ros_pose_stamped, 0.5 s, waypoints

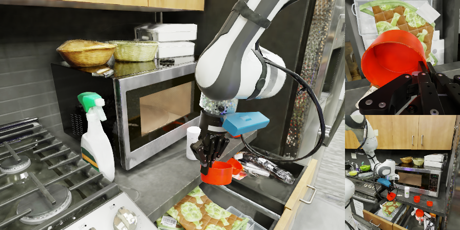R 439 35 88, 1 14 -99, 8 99 14, 5. Camera 147 451 451, 66 -65 -38, -70 -71 1
pose: {position: {x: 0.4391, y: 0.0352, z: 0.0884}, orientation: {x: 0.043, y: 0.997, z: 0.071, w: 0.004}}
gripper: {position: 0.0051}

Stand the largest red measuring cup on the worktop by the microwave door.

pose: {position: {x: 0.5621, y: 0.0877, z: 0.0879}, orientation: {x: 0.103, y: 0.993, z: 0.065, w: 0.002}}
gripper: {position: 0.0000}
